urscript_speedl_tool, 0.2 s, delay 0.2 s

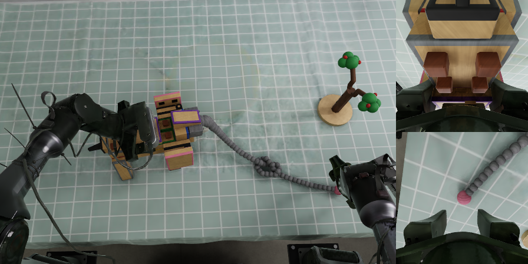R 367 798 183, 31 94 15, -44 0 90, 45. L -123 748 293, 50 86 11, -21 0 98, 63. Camera 856, 0 93 38, 100 0 0

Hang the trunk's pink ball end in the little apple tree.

speedl(in_tool([-0.002, -0.003, -0.002, 0.02, -0.01, 0.01]), a=5) # right
rq_move(139) # right
speedl(in_tool([0.000, 0.000, 0.000, -0.01, 0.00, -0.01]), a=5) # left
rq_move(198) # left
